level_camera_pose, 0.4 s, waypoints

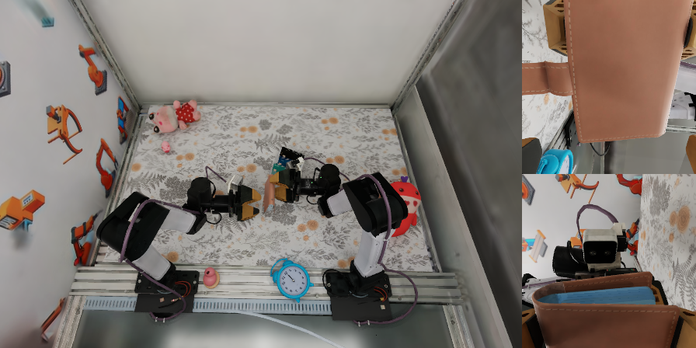R 28 808 400, -100 1 2, 1 100 -2, 78. L -25 811 337, 100 8 0, 8 -100 6, 92. Camera 946, -1 87 48, 100 1 0
R507702350400501502501600498078 L494703334600508500508400506092

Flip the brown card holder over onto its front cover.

R507702350400501502501600498073 L494701335600507500507400503093
